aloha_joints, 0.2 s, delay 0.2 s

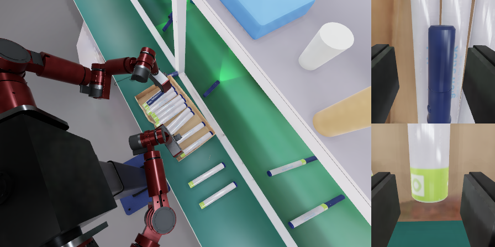R joints 161 -123 3 41 62 -83 -112, 385 -1 47, 14 2 -99, 10 -99 0, 38. L joints -124 -95 129 -89 -16 116 -57, 468 294 91, 7 2 -100, 24 -97 0, 39. Camera 344 -169 940, 16 25 -96, 87 -49 2
[-2.167, -1.660, 2.246, -1.551, -0.274, 2.023, -0.998, 0.50, 2.803, -2.141, 0.044, 0.713, 1.086, -1.453, -1.947, 0.49]

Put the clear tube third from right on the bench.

[-2.167, -1.660, 2.246, -1.551, -0.274, 2.023, -0.998, 0.48, 2.759, -2.174, 0.094, 0.645, 1.011, -1.451, -1.992, 0.49]
